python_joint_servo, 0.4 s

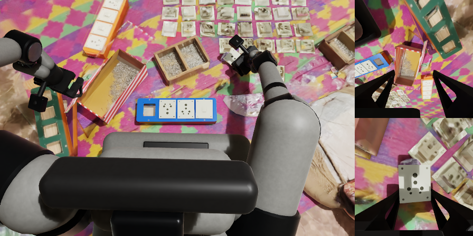R joints -20 17 -16 -49 -16 17 -38, 535 -251 23, 37 25 -89, 70 -71 9, 64. L joints -84 59 -110 -86 -91 -43 6, 314 347 240, 0 0 -100, 35 94 0, 89. Camera -10 -31 986, 30 3 -95, 2 -100 -3
right.servo_j([-0.355, 0.292, -0.271, -0.847, -0.285, 0.305, -0.664])
right.gripper.move(0.064)
left.servo_j([-1.458, 1.024, -1.923, -1.500, -1.591, -0.746, 0.102])
left.gripper.move(0.089)

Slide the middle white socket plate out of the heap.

right.servo_j([-0.177, 0.526, -0.411, -1.322, 0.086, 0.619, -0.390])
right.gripper.move(0.053)
left.gripper.move(0.090)
